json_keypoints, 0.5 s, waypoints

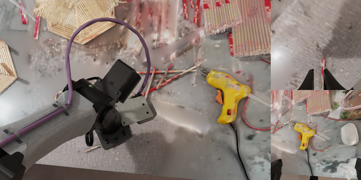R 273 -278 307, 45 1 -89, -2 -100 -3, 90. L 221 62 44, 6 -13 -99, -90 -44 0, 12. Camera 9 -8 867, 35 3 -94, 2 -100 -3
{"right": {"points": [219.1, -279.5, 414.6, 274.0, -223.0, 308.8, 271.3, -332.5, 305.7]}, "left": {"points": [214.0, 76.7, 162.4, 206.6, 54.5, 43.6, 235.5, 68.6, 43.5]}}

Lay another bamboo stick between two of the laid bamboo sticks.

{"right": {"points": [219.1, -279.5, 414.7, 274.1, -223.0, 308.9, 271.4, -332.5, 305.8]}, "left": {"points": [332.6, -1.4, 171.5, 325.7, -19.1, 52.0, 340.3, 8.7, 51.2]}}
